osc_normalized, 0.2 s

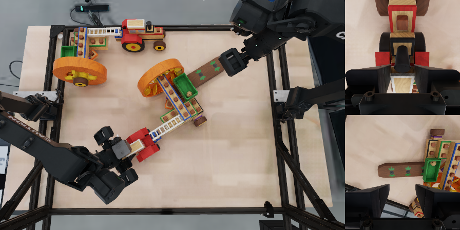R 100 -220 253, 8 17 -98, -53 84 10, 44. L -155 120 118, 27 -44 -86, 85 52 0, 31. Camera -172 -22 805, 20 0 -98, -1 -100 0

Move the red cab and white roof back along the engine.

[0.000, 0.000, 0.000, 0.000, 0.000, 0.000, -0.15, -0.041, 0.066, -0.002, 0.000, 0.000, 0.000, 1.00]
